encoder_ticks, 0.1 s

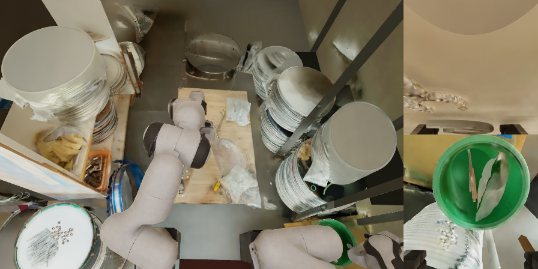R joints 7 -44 -115 -151 -42 145 130, 29 -616 123, 38 18 -91, -42 91 0, 78. L joints -25 55 13 -89 -20 89 43, 470 93 69, -79 1 -61, -1 -100 0, 47. Camera -13 57 1205, 44 0 -90, 2 -100 0
2128,1542,736,331,1576,3703,3532,78,1765,2669,2198,1033,1822,3066,2537,47

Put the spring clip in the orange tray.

2128,1542,736,331,1576,3703,3532,78,1765,2674,2198,1035,1822,3068,2538,41
